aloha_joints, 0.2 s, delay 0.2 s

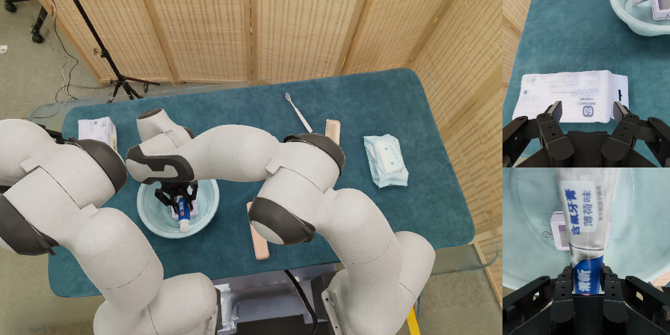R joints 47 39 4 -95 19 106 -10, 302 240 84, -54 -9 -84, 11 -99 4, 30. L joints 12 26 35 -110 -45 111 111, 480 569 159, 20 -45 -87, -98 -11 -17, 68. Camera -27 37 1142, 38 -2 -92, -10 -99 -2
[0.202, 0.449, 0.611, -1.925, -0.790, 1.935, 1.944, 0.81, 0.815, 0.677, 0.071, -1.654, 0.339, 1.857, -0.174, 0.35]

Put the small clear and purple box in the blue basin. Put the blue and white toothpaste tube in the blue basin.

[0.416, 0.821, 0.513, -1.469, -0.883, 1.783, 1.968, 0.80, 0.808, 0.729, 0.087, -1.611, 0.372, 1.882, -0.184, 0.00]
